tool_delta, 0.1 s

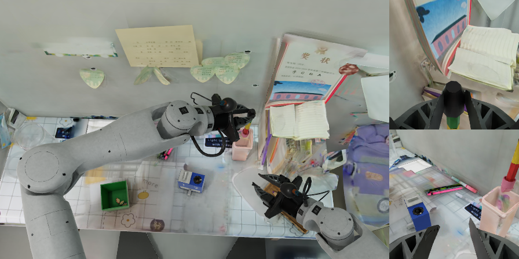R 179 989 275, -63 46 62, 70 0 71, 36. L 155 890 447, 82 47 34, 38 -1 -92, 23. Camera 1227, -1 91 41, 100 1 0

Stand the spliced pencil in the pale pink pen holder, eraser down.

R500500500500500500501 L490499505500500500485
